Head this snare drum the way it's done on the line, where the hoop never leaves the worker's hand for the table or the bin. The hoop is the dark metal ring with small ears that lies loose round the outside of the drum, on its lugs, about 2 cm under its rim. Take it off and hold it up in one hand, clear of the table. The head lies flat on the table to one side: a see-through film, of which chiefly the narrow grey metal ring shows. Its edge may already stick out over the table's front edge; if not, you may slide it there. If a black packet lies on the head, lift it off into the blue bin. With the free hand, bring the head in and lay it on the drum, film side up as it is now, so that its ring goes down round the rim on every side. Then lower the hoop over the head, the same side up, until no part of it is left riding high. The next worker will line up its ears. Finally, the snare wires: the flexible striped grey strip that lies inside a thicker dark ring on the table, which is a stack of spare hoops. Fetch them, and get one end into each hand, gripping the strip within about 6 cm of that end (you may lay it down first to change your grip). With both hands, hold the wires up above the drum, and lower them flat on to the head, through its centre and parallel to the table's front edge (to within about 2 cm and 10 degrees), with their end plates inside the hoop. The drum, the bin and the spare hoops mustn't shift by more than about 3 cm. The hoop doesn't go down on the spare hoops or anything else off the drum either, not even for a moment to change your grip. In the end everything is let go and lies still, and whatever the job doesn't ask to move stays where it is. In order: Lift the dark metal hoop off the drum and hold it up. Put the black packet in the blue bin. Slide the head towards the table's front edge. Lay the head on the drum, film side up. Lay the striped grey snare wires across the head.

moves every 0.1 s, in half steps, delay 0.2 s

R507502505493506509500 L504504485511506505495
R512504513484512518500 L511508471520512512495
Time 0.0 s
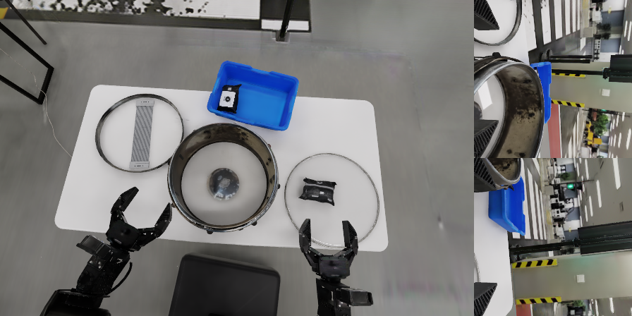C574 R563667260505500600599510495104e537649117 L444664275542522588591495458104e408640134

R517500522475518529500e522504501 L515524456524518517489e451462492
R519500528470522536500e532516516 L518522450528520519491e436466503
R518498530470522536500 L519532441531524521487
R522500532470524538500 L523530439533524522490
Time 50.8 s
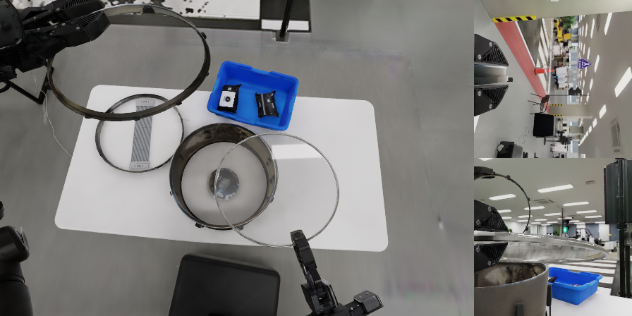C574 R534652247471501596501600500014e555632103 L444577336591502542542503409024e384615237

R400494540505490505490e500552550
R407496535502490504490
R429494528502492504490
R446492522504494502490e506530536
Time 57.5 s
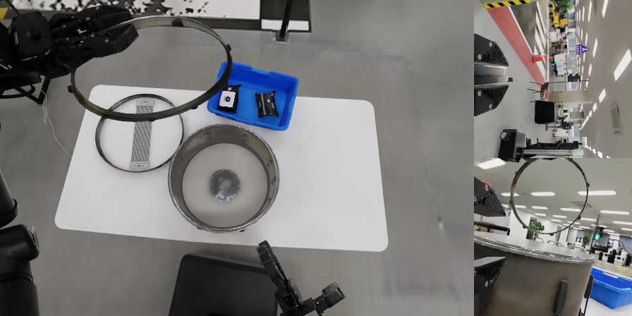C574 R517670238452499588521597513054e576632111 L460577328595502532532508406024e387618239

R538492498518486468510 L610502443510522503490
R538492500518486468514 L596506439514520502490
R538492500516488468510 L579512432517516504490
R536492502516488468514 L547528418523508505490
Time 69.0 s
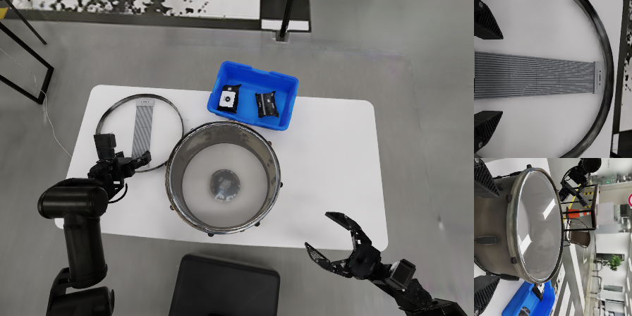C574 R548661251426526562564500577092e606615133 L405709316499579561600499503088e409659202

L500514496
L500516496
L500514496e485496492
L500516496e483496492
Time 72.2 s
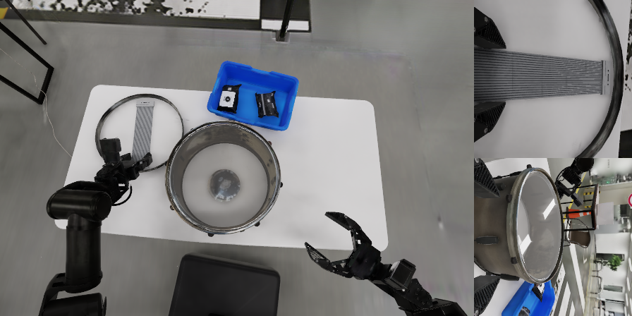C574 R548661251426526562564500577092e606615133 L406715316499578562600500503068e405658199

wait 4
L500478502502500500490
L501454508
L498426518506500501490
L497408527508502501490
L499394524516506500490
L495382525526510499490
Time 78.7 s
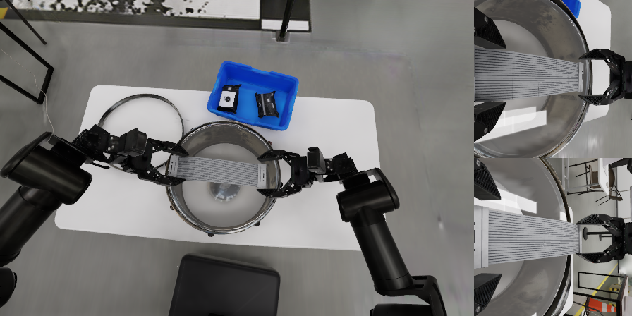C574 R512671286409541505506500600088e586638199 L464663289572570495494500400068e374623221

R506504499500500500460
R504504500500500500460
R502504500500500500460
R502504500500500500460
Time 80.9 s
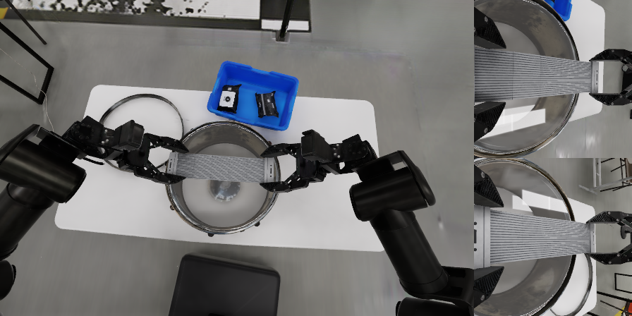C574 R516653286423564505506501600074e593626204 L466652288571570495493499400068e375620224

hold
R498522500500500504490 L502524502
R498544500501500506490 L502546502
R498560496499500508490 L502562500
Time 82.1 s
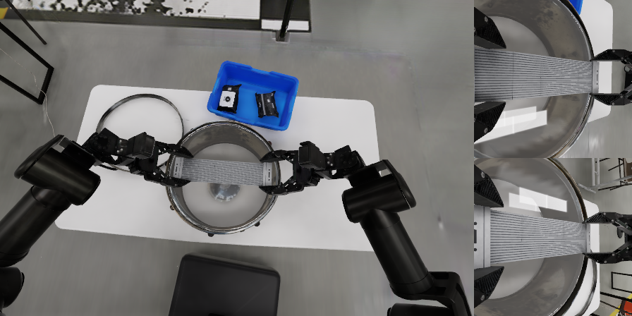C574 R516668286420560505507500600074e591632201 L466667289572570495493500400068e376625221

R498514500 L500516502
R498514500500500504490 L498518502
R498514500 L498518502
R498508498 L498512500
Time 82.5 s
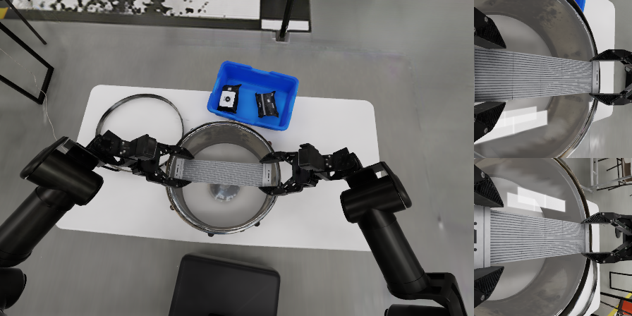C574 R516671286419559505507500600074e590633200 L466670289572570495493500400068e376626221

L498506502
L500504502
hold
hold
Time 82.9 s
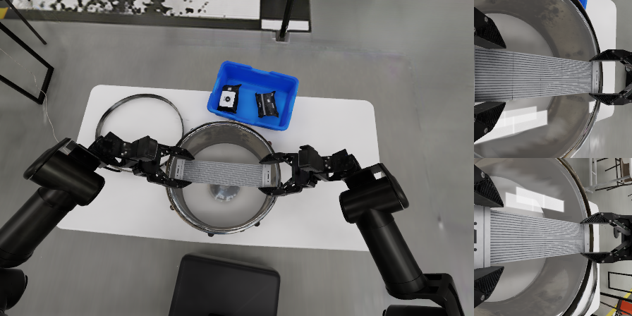C574 R516672286419558505507500600074e590634200 L466672289572569495493500400068e377627220

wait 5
R498500500500500502514 L498500502500500500514
hold
R500498500500500500510 L500500500500500500513
R504498502 L502496496500502500506
R506490501500500500505 L500492496500502500509
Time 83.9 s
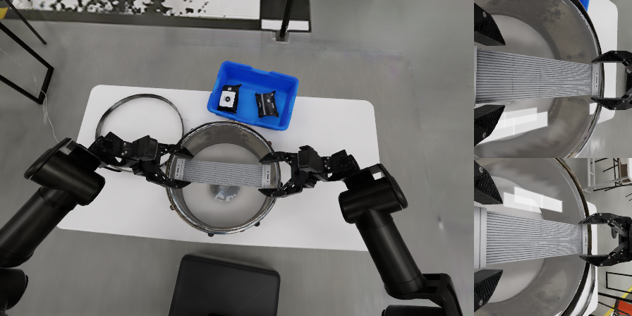C574 R515672286418557505507500600082e590634200 L466673289572570496494500400077e377627220

R508480501 L498488498500502500508
R520460500500504502500 L490470499500500500506
R532446496502506502500 L484454500
R557446489503520508500 L464448498503490488500
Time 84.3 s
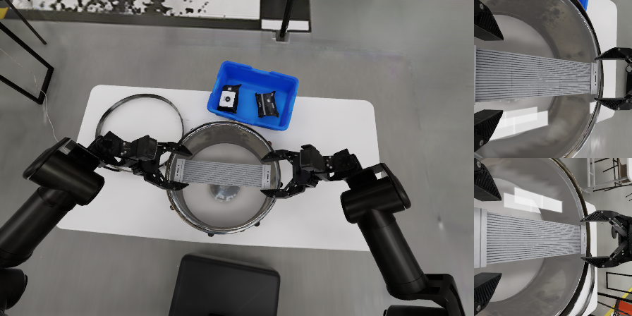C574 R516670285418557505507501600088e591633199 L466671289572570495494499400087e376626220

R573452483504530514500 L447452496503480475500
R572468481501528512500 L437470491499476476500
R556472483501522510500 L442474489499478478500
R537482488501516508500 L450480488500480480500
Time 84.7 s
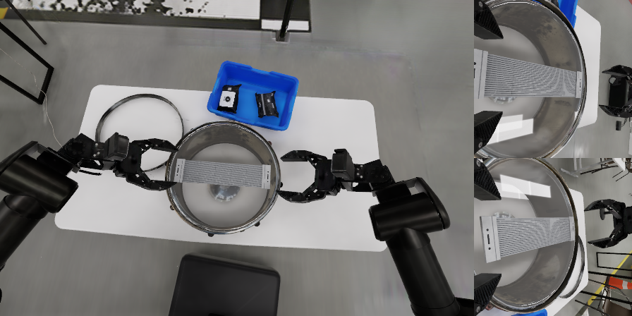C574 R528659283416551519522500598088e599631189 L458661289579561504503501400088e369621212

R527488493502512504500 L454484489500482484500
R511496495 L467488490501488488500
R504498498 L477490495501492490500
L489494495499496494500
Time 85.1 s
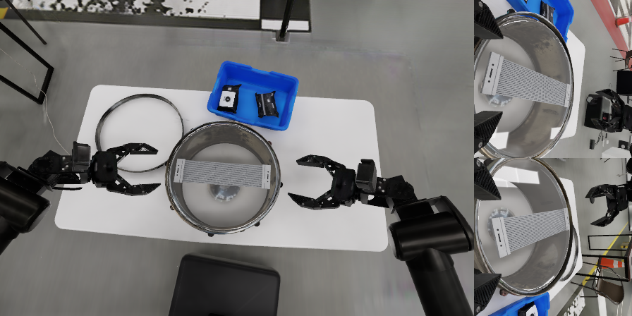C574 R535656281416547528532500595088e603630180 L448657288585550515517501402088e363617200

L498496496
hold
hold
hold
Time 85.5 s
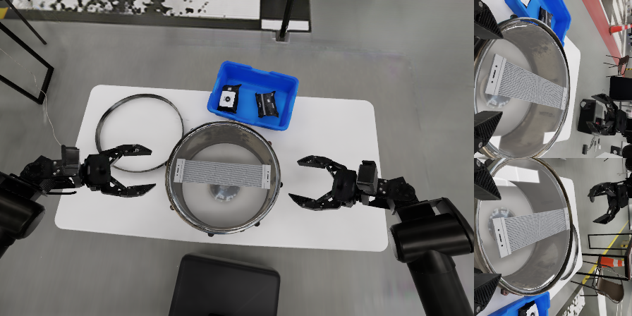C574 R535656281417547529532500595088e603630179 L446656287586547518520500402088e363618196

hold
hold
hold
hold
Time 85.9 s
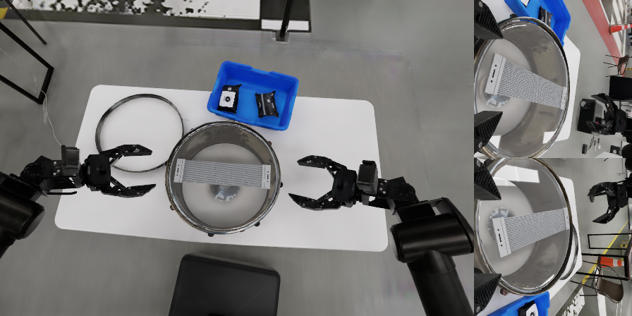C574 R535656281417547529532500595088e603630179 L446656287586547518520500402088e363618196

hold
hold
hold
hold
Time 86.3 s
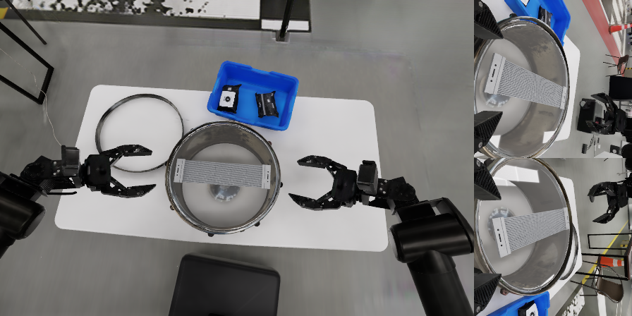C574 R535656281417547529532500595088e603630179 L446656287586547518520500402088e363618196

hold
hold
hold
hold
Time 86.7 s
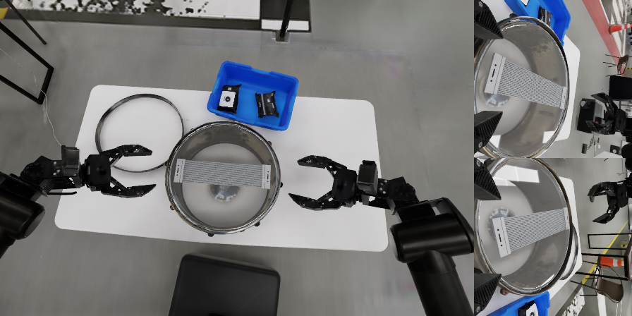C574 R535656281417547529532500595088e603630179 L446656287586547518520500402088e363618196

done
